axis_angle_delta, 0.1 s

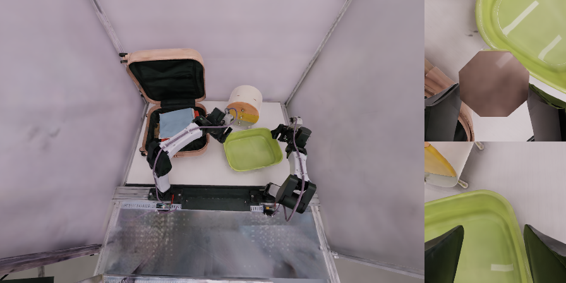R 356 -373 174, 91 14 -38, 6 -98 -21, 64. L 311 -21 186, 38 -45 -81, -69 -72 7, 66. Camera -165 19 969, 49 1 -87, 2 -100 0

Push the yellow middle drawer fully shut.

right position: -3.4 -1.1 -2.9; rotation: 0.11 -0.50 0.86 8.9; gripper: 6.4
left position: 0.5 -4.8 -0.9; rotation: -0.18 -0.28 -0.94 8.6; gripper: 5.0
